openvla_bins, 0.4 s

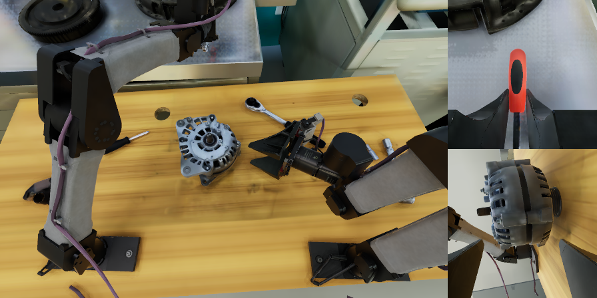R 80 10 496, -84 -39 39, 17 49 85, 86. L -48 -378 613, 12 -71 69, 99 7 -10, 18. Camera 541, -3 -41 -91

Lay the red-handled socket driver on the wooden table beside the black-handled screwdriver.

128 128 128 128 128 128 253 107 153 94 119 126 135 0
